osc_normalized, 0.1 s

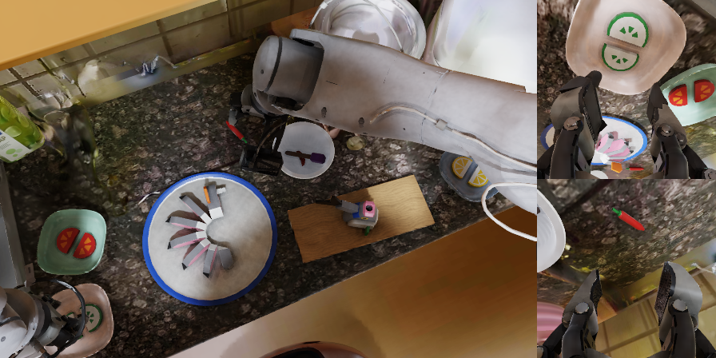R 595 -102 120, 30 20 -93, 42 85 32, 55. L 361 316 93, 4 4 -100, 86 50 5, 40. Camera 238 -5 812, 31 -12 -94, -35 -94 0

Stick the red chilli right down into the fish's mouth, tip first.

[0.016, 0.009, -0.058, -0.053, -0.010, 0.072, 0.07, -0.005, 0.012, -0.004, 0.015, 0.017, -0.052, 0.33]
